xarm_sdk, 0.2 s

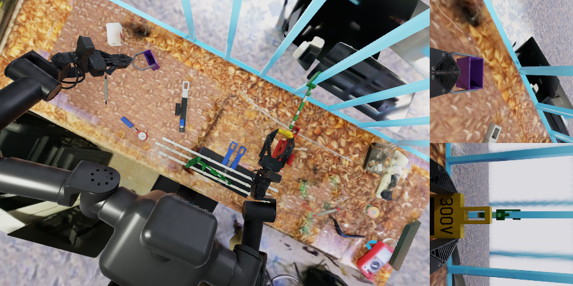R 460 -201 143, 99 8 -9, 8 -100 0, 62. L 391 506 117, 62 -39 -68, -53 -85 -1, 0. Camera 295 32 996, -1 -1 -100, 52 -86 0
right.set_servo_cartesian([459.9, -200.6, 143.5, -177.2, -84.9, 1.6])
right.set_gripper_position(510)
left.set_servo_cartesian([390.8, 506.3, 117.0, -179.5, -46.8, -32.6])
left.set_gripper_position(0)

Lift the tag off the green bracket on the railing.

right.set_servo_cartesian([459.5, -200.7, 143.8, -178.3, -85.0, 2.7])
right.set_gripper_position(166)
left.set_servo_cartesian([390.8, 506.6, 118.6, -179.5, -46.8, -32.6])
